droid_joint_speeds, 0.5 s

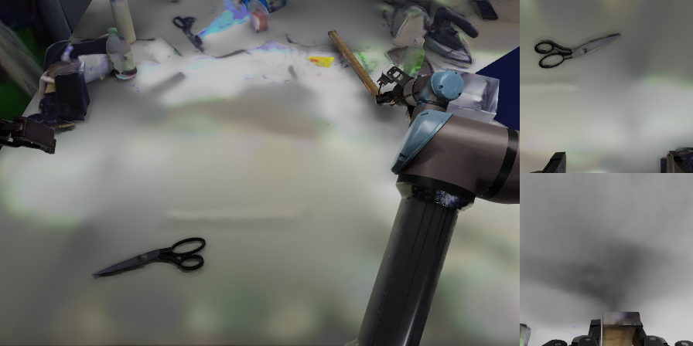R joints 68 -31 67 -163 -63 -30, 937 -404 48, 68 23 -69, -31 95 0, 31. L joints 71 -127 113 -102 -82 -15, 368 358 420, 46 -1 -89, 2 100 -1, 88. Camera -11 -18 842, 62 1 -79, 2 -100 0

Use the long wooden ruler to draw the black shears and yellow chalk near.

[0.02, 0.04, -0.05, 0.11, -0.05, -0.06, 0.99, 0.00, 0.00, 0.00, 0.00, 0.00, 0.00, 0.00]
